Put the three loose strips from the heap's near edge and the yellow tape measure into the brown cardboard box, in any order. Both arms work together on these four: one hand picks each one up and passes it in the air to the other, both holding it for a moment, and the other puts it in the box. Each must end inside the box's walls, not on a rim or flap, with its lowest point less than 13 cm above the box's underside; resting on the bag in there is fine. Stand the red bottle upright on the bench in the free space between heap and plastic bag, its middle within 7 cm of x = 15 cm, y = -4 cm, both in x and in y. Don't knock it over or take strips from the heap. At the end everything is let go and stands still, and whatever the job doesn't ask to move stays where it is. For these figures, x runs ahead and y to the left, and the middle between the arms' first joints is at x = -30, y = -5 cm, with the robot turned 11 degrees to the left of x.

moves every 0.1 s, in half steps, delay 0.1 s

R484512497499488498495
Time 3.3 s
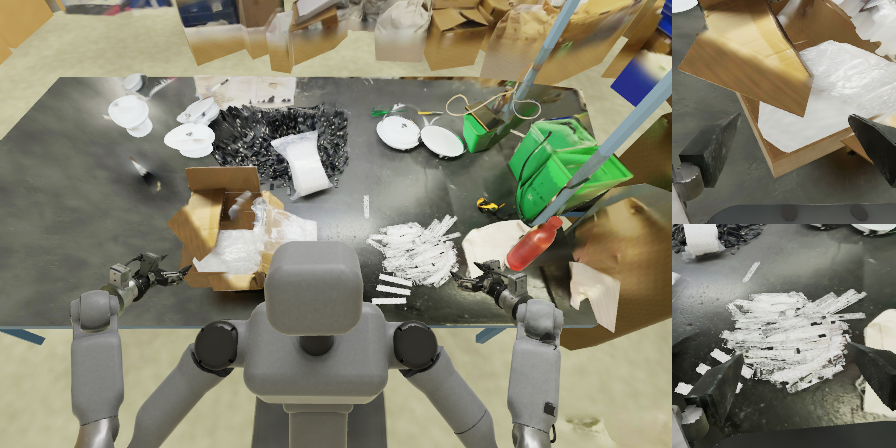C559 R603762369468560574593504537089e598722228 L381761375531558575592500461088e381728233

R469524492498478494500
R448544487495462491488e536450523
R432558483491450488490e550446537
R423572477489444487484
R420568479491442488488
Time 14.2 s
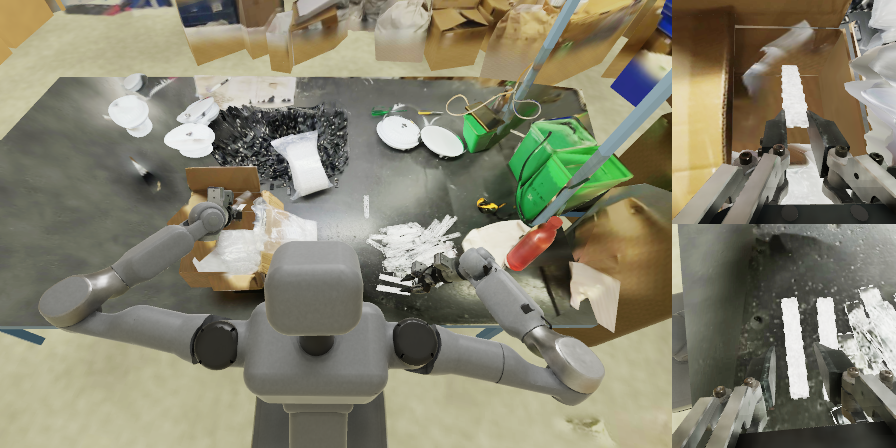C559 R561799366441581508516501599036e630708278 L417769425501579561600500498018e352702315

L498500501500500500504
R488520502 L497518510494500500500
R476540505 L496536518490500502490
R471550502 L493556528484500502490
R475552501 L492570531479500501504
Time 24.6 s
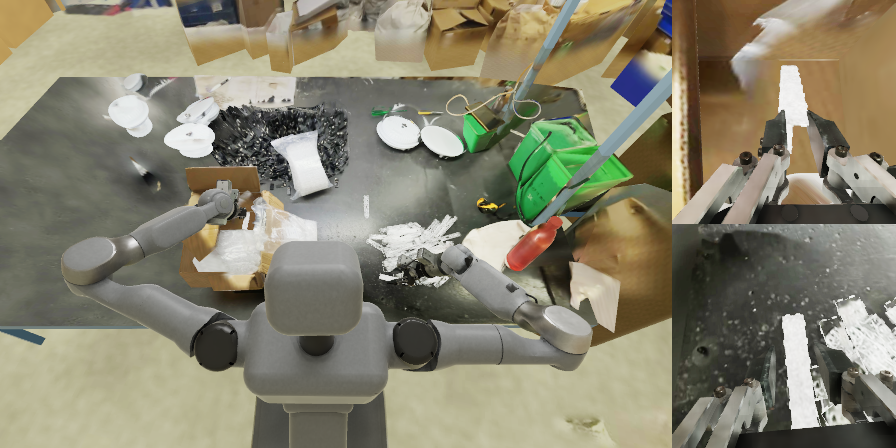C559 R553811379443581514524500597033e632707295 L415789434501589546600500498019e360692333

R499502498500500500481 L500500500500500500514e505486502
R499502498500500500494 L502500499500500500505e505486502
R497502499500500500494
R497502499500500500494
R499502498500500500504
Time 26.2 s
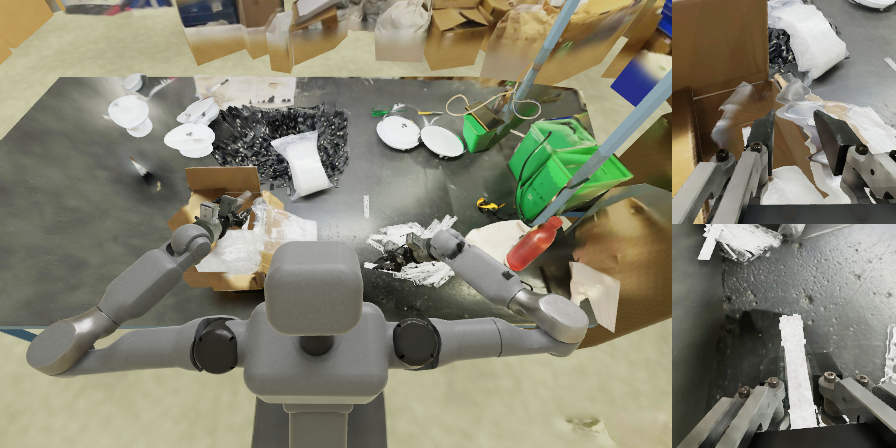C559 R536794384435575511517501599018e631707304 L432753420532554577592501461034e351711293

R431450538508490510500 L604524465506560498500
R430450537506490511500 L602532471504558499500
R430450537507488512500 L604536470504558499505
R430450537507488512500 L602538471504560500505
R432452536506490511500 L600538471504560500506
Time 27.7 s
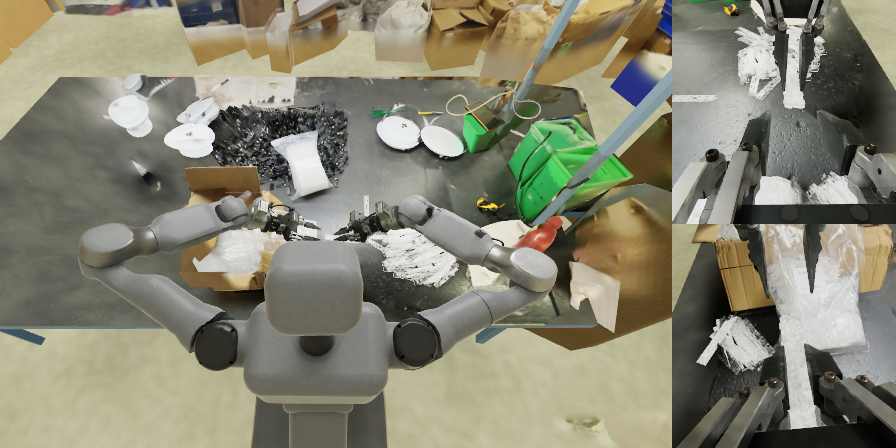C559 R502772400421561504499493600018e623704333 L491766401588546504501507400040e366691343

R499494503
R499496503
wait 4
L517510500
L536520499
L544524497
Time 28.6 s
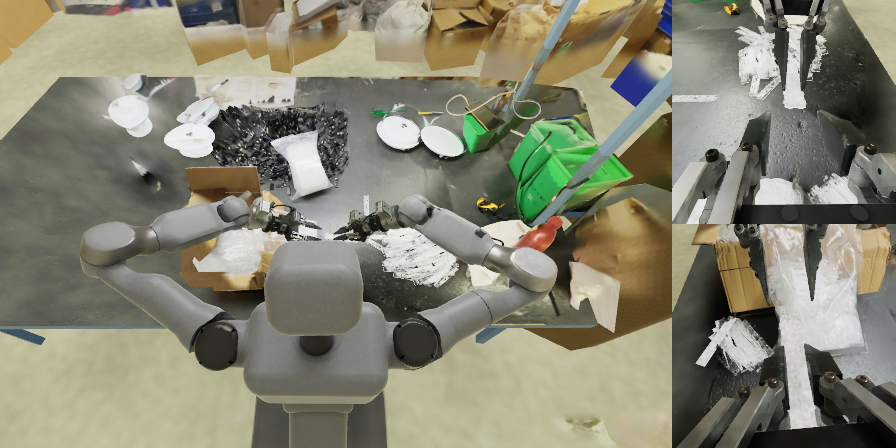C559 R502771400421561504499493600018e623704333 L493768401588547504501507400040e367691344

L542520497
L523512498499500498471
L508504499499500498471
L501500502500500500478
L500500500500500500493
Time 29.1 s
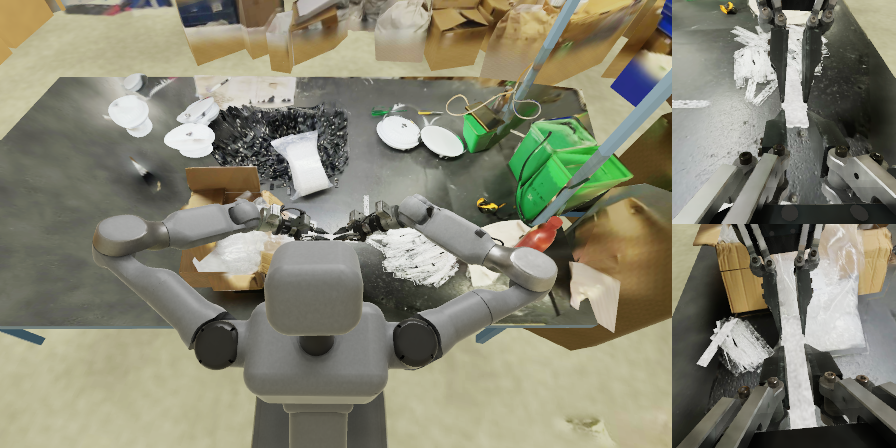C559 R502771400421561504499493600018e623704333 L499771401588546504500507400018e370692350

L500500500500500500494
L500500500500500500494
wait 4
R502500499499500498519
R502500499499500498519
R523484498500500500515 L476488498
R544468497498500501505 L452478498
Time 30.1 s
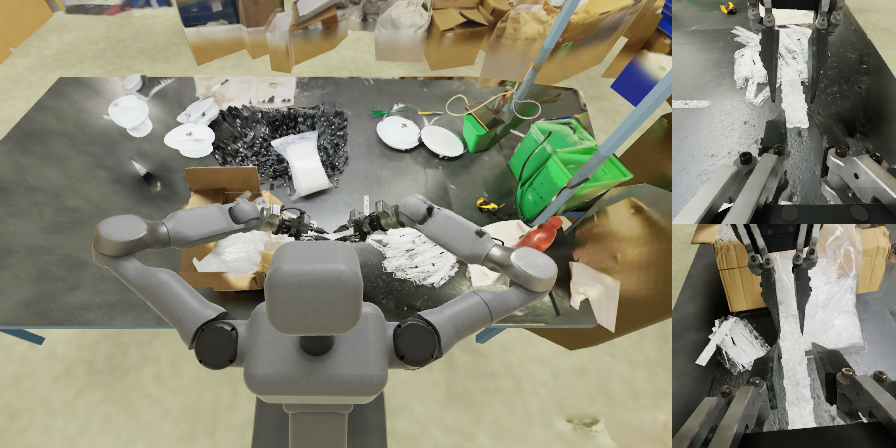C559 R503771400421561504499493600033e623704332 L499770400588547503500507400018e369692348

R586468513502508495505 L414462511500482500490
R615476528504512488500 L390456515498468501490
R632492540504518483508 L389456516497454499504
R636504550505522479506 L398462519496444500500
R637512547503524480510 L405464514496442500500
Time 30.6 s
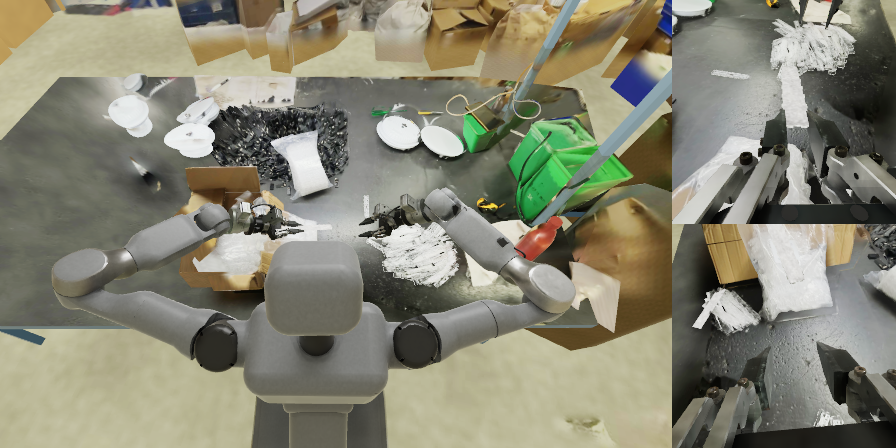C559 R527767405428569512507490599042e628703320 L474762405584548526527505404018e356695323

R634512546503522480507 L409462515497444499500
R636514545503522480510 L410460516497444499500
R637512547503522480507 L408460517497444499500
R638514545503522480510 L409458519497444499500
R636514545505522479507 L409462519497442499500
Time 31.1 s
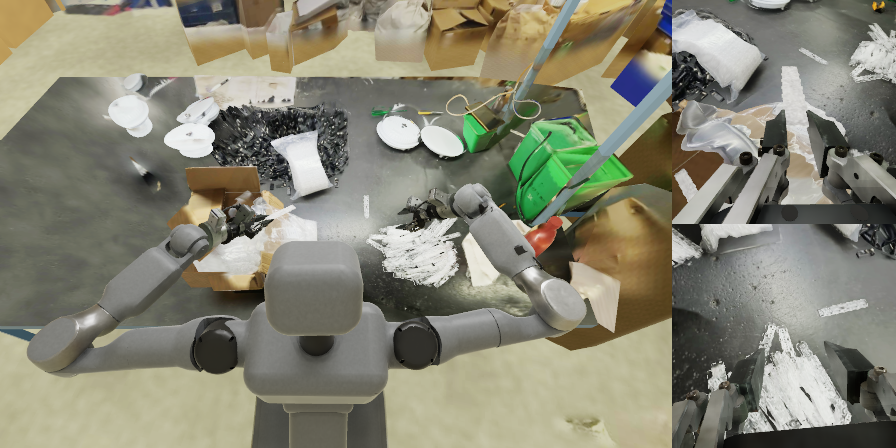C559 R562771417447580526523484596055e630704311 L448755411558551563573501432018e351711292

R636514543503522480510 L410464521496444501500
R636514543503522480507 L410470521494444502500e501500491
R636514545503522480510 L414496528487446505500e493464533
R636514545503522480507 L426530530477450506500
R636516545503522480510 L447570537465462509490
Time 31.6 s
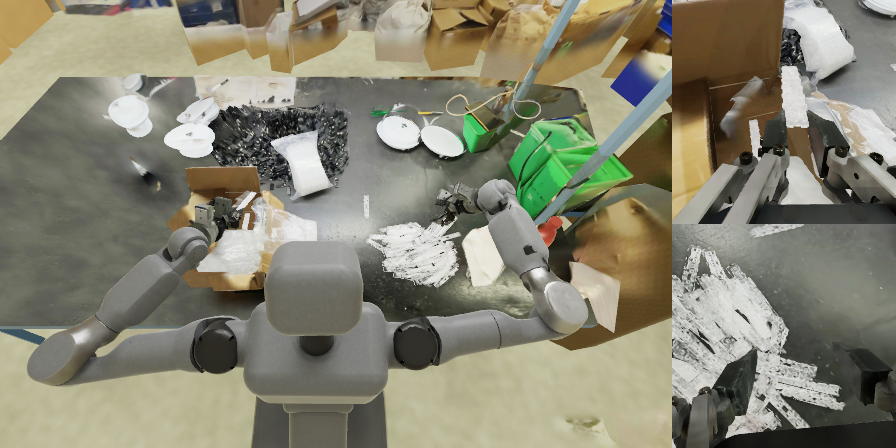C559 R597775429469587538536474590068e630704310 L424751418519559579598498478018e351713290

R636516543503522480507 L462596540458472507490
R634524544503522480509 L471586532466480506504
R632530545501520478506 L477564525476486505500
R628542546496518478506 L490534512486494503490
R625550549494516479500 L491512505
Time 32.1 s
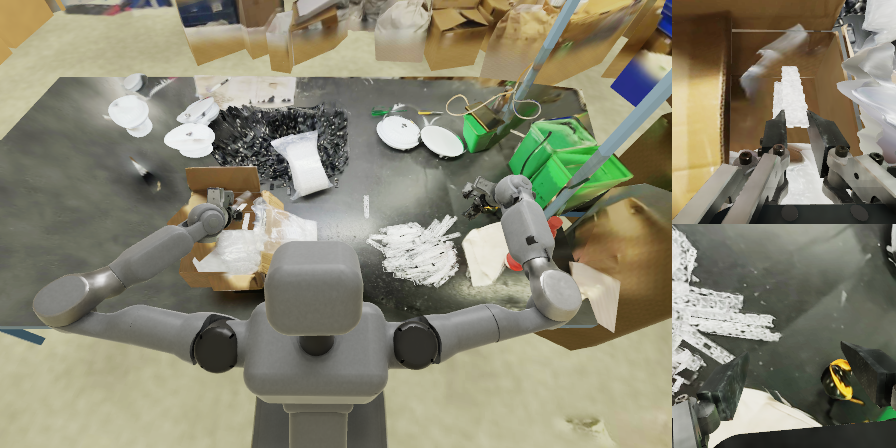C559 R631780441494589544546463581080e628703318 L417768425502579562600500497019e353697314

R614560549492514479500 L496502500500498500504
R609568547490514480500 Le502486499
R579558535491510486500 L497502499500500500490e503482501
R555544522492508490500
R531522508496504495500 L500500500500500500504
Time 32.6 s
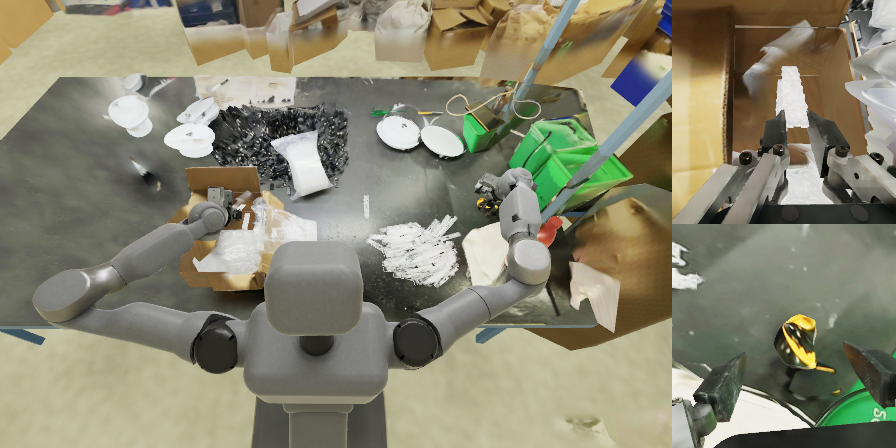C559 R655793453512591539548460578082e621704337 L417769425501579561600500498019e353695315

R509510501
R502504499 L500500500500500500490
hold
L500500500500500500504
hold
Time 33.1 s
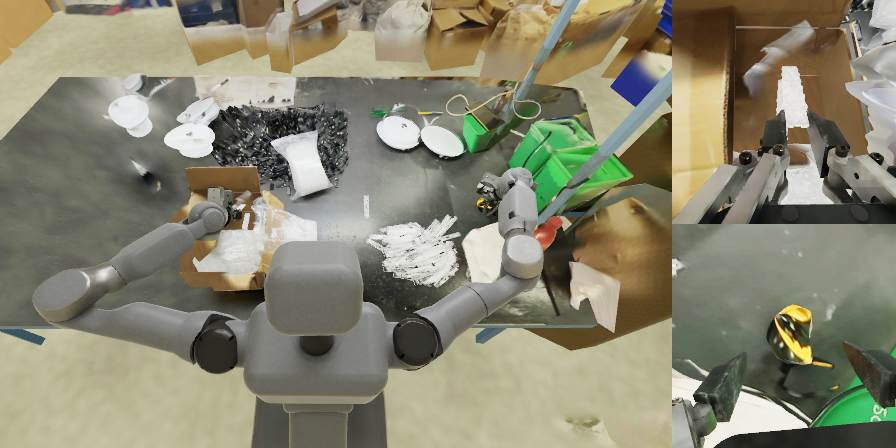C559 R658795454514591538548460578082e619705341 L416769425501579561600500498019e353695315

L500500500500500500490
hold
hold
R505518509495494493500 L499526513492500501504
R511536517493488488500 L495552527483500500500
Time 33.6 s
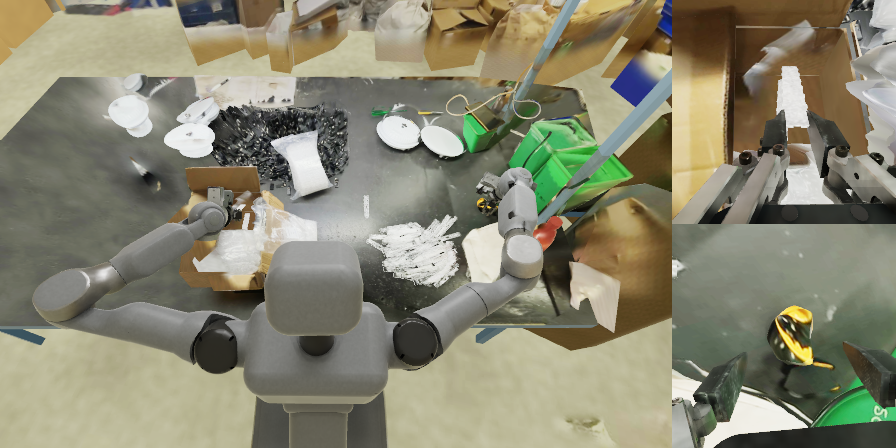C559 R658795454514591538547460579082e618706342 L417770426501580560600500498019e354694317

R511554524495492491500 L487576539477498502490
R515562522496498495500 L480586544475496503490
R516550515 L484572532484498502504
R511536513 L484552521492498501500e524482540
R509516507502500499460 L492526507496498501516e516480520
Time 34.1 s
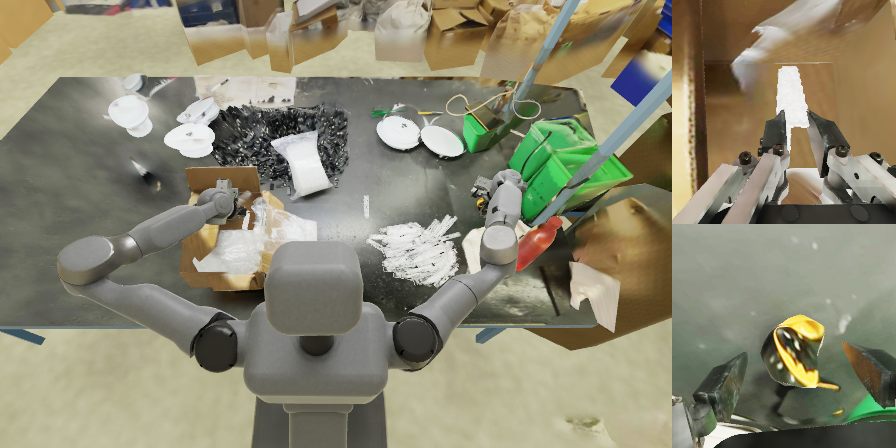C559 R660807459517592535541461583082e610713353 L416787434501588547600500498019e360688333

R505508502502500499460 L493506503499498503516
R504500499500500500460 L494498502502498499513
R500500500500500500474 L496500501500500500505
R500500500500500500473
R500500500500500500473
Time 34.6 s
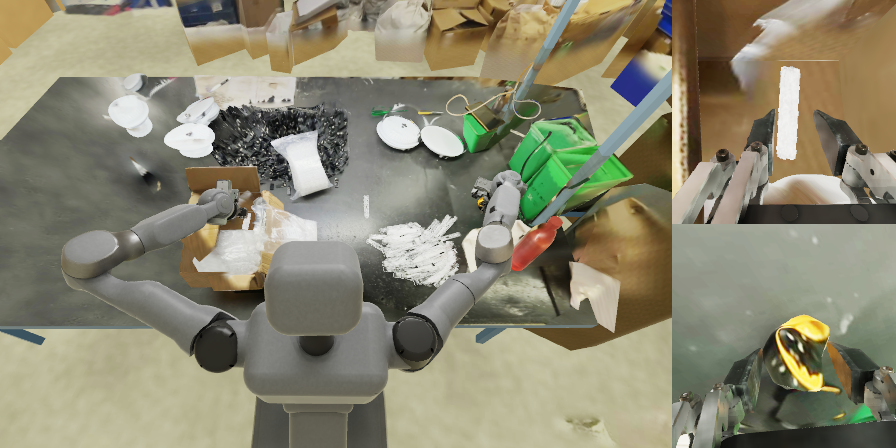C559 R661808460517592536541460582058e609714354 L415789434501589546600500498034e362686334

hold
hold
R494474496 L499486496504500500500
R489448489 L499472492509500501500
R458416484506496504490 L503450484515500499500
R426402479510494509490 L507434478518502497500
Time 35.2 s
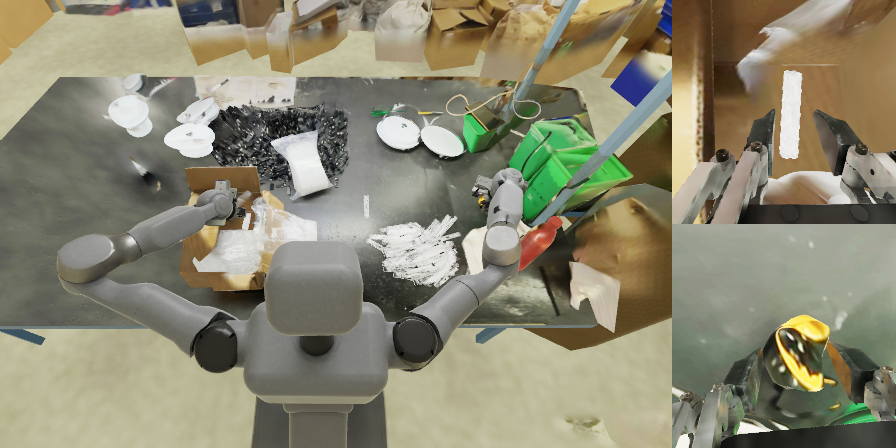C559 R659803458518592535541460582058e613710349 L415785434500587550600501499034e360687330

R383422479515486518490 L514418474526506497500
R356448481520482520490 L521410471531510497500e468530407
R349466477521480522490 L532412465532516494500e469550399
R348466476519480523490 L537416463534522494500
R352466476521482522490 L552430462531526491500
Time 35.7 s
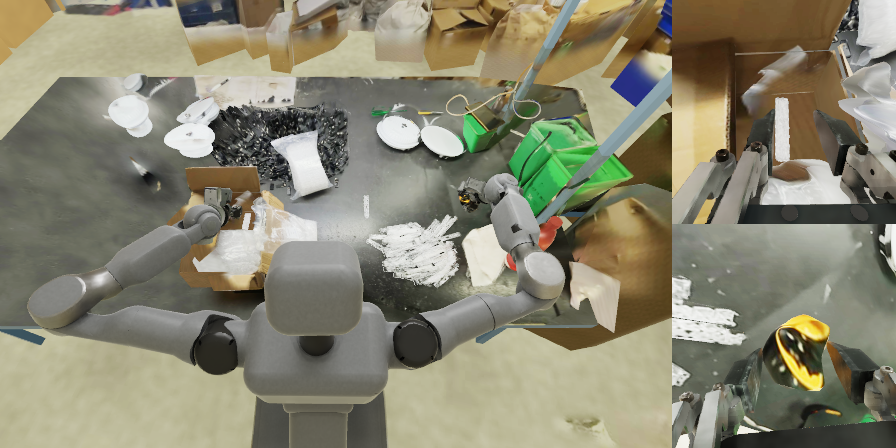C559 R630789452499587549538455581058e626703326 L417764428507571570600500491034e353695310

R353466478521482522490 L565438467528528490500
R352468474519480523490 L582456480519526487505
R354470473518480521490 L594474489508524482505
R355470473520482520490 L598494500500520483508
R355472471518482521490 L596510505494516483505
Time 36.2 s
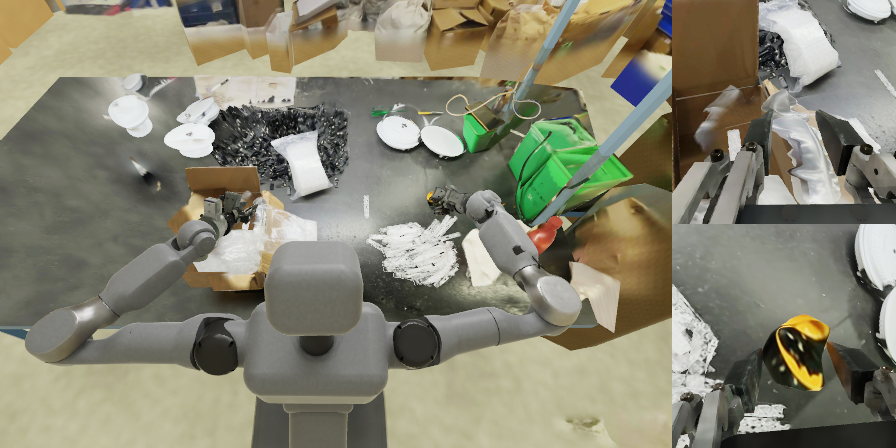C559 R594780447475574563535447577058e630705313 L436751422531556577594491468038e351705299

R352472470518482521490 L595518509490516485507
R353472472519482523490 L590520513490514485505
R352472470519480523490 L590518513490514485508
R357476470518480521490 L592518513487514483506
R355478471518482519490 L593516515489514483508
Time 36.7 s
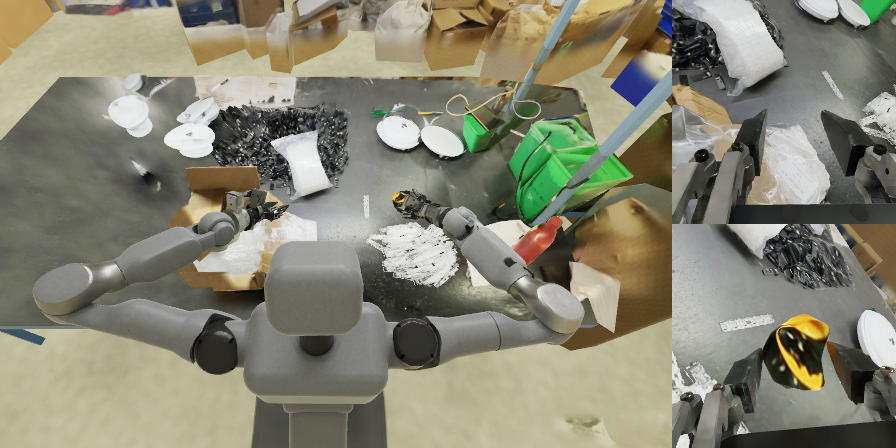C559 R559772442453554569535439572058e630707310 L461754425550555567586473457048e356690319

R351480472515484518490 L592516517490514485506
R347484474512486515490 L591518515490514485508
R347488478509486512490 L590514518490514485505
R350494481505490509490 L576514514491510486506
R358496487504492505490 L565510514493508488500e529514555
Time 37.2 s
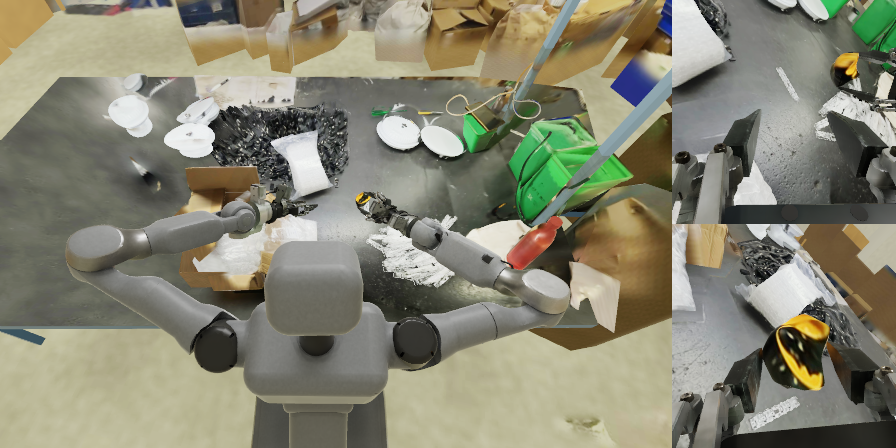C559 R523767437439539570536435567058e628708321 L485758428566552554575457450057e366684339

R387496489501494504490 L550510509494508489500e522518541
R419496494 L540508509495506493500
R461498498e485490533 L519504506
R482498498e493488515 L507500502
hold
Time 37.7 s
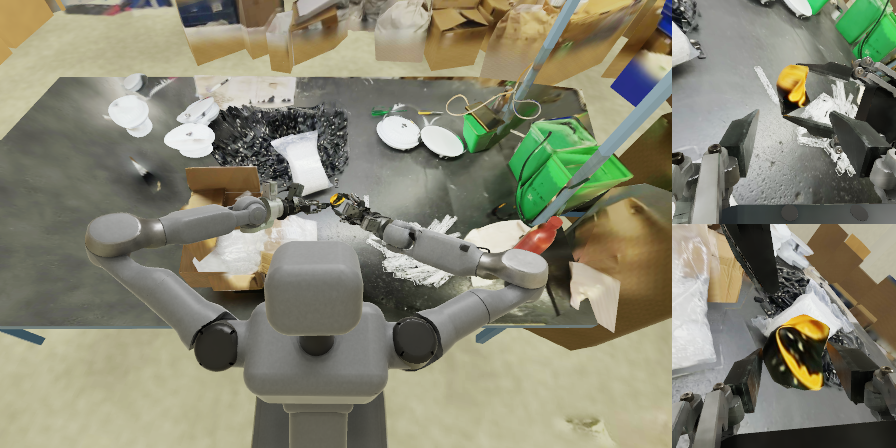C559 R503767436437537568536436568058e622709335 L495759429571550549570450449060e371685348

hold
hold
hold
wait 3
L515512512
L532522522
